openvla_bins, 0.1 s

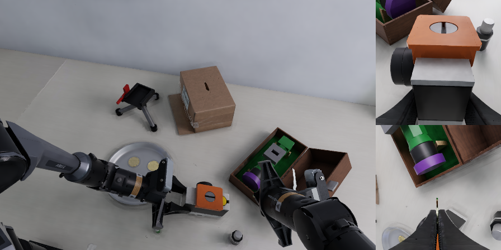R 163 159 561, -11 11 99, 22 97 -9, 1. L -6 195 646, 83 38 41, -5 78 -62, 42. Camera 688, 0 -60 -80

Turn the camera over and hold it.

119 127 129 115 128 134 0 128 131 131 128 128 128 0
